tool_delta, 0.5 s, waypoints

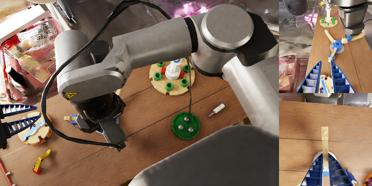R -85 663 150, 12 97 -20, -85 0 -53, 10. L -268 582 169, 76 51 41, 48 0 -88, 22. Camera 878, 0 93 36, 100 0 0

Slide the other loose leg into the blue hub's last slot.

R500500504500500500490 L500500501501500499501
